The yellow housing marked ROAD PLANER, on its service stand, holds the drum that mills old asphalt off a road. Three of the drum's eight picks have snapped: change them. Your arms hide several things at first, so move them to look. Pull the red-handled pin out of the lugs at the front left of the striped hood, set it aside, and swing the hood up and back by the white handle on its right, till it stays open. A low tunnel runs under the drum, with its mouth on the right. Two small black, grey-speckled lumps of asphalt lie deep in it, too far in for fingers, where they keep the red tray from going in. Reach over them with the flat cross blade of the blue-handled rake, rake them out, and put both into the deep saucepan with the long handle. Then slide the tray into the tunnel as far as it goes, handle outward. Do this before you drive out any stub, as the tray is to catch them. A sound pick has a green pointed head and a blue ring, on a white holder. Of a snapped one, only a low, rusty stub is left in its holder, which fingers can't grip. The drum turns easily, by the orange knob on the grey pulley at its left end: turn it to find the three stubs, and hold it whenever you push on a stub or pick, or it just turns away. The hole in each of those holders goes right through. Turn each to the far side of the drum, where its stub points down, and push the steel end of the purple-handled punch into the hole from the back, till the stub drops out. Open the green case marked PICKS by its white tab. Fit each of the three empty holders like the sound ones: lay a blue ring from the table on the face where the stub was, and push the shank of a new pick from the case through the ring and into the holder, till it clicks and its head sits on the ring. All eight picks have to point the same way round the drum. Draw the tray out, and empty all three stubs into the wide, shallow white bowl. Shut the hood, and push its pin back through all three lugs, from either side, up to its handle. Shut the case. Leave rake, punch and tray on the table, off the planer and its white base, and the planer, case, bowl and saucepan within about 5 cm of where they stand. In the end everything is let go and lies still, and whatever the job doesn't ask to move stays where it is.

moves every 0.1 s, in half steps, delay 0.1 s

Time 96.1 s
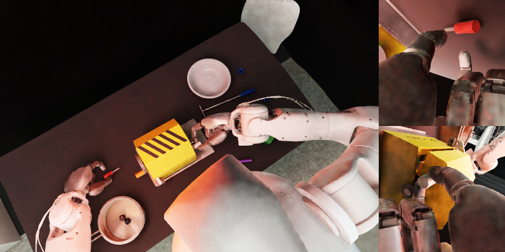C574 R509719297452564440535451420014e628675297 L426749276541588523435510575028e434676170

R496478507e496478517
R495476509e495474522
R495474512
R495478512
R495480512
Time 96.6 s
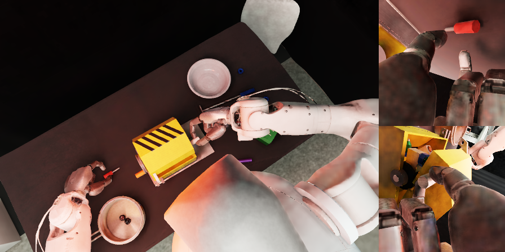C574 R507713300452564440535451420014e627672301 L426749276541588523435510575028e434676170

R493480512
R493480512e492478519
R493478515e492474522
R490476518
R491482516
